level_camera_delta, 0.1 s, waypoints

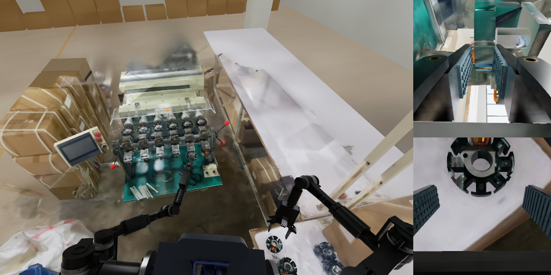R 400 1162 364, -17 91 -39, -92 0 40, 84. L -85 1106 808, 23 0 97, 0 -100 0, 21. Camera 1297, 1 73 68, 100 -1 0

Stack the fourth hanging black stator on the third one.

R499499500500502499501 L500500500500500500479
